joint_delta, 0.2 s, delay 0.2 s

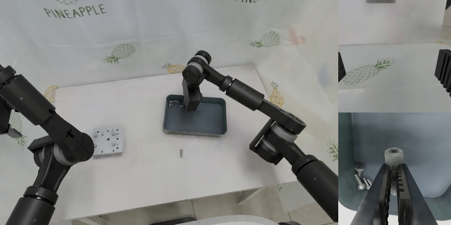R joints 156 -96 32 55 55 -94 -36, 606 -127 67, 2 13 -99, -100 7 -1, 6. L joints 10 108 60 81 -117 143 136, 462 397 349, -1 0 -100, -100 2 1, 80. Camera 73 37 943, 50 -9 -86, -17 -99 0

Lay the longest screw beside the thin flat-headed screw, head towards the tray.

R469489482617515418307496
